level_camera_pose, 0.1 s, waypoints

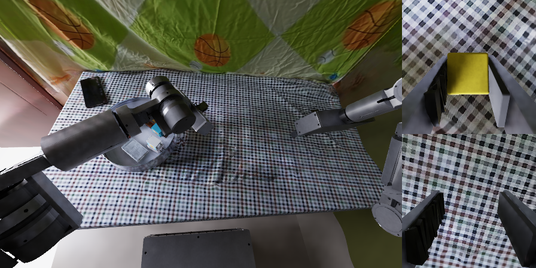R 394 482 269, -4 98 21, 99 0 16, 44. L 47 537 344, 40 87 29, 61 -1 -79, 27. Camera 580, 7 88 47, 100 -7 0
R599620317496598521599500516044 L512634336540587529561499421027

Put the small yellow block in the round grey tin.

R599620317496598521599500516042 L499624333543587523556494418022
